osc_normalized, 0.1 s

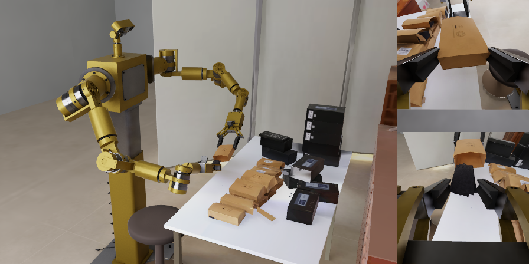R 530 -175 102, 3 92 -39, 99 2 14, 46. L 537 27 125, -1 -81 -58, -98 13 -15, 76. Camera 1022 -1741 879, -32 88 -34, 94 34 0

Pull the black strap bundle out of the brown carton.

[0.001, -0.004, 0.000, 0.000, 0.000, 0.000, 0.14, 0.000, 0.000, 0.000, 0.000, 0.000, 0.000, -0.52]
